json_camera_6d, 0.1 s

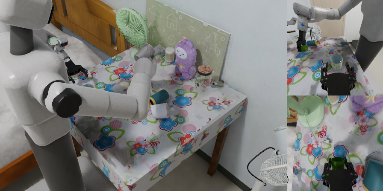R -2 -87 1483, -1 37 93, 77 60 -23, 51. L -325 -91 1432, 63 68 -38, -76 44 -48, 69. Camera 1000, 0 -74 -68
{"right": {"position": [-0.002, -0.087, 1.483], "rotation": [0.637, -0.713, 0.293, 0.770, 0.596, -0.227], "gripper": 0.051}, "left": {"position": [-0.325, -0.091, 1.432], "rotation": [0.157, -0.589, -0.793, -0.764, 0.437, -0.475], "gripper": 0.069}}

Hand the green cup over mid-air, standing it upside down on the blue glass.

{"right": {"position": [-0.013, -0.094, 1.469], "rotation": [0.743, -0.615, 0.262, 0.665, 0.723, -0.188], "gripper": 0.011}, "left": {"position": [-0.325, -0.092, 1.432], "rotation": [0.156, -0.589, -0.793, -0.764, 0.437, -0.475], "gripper": 0.070}}
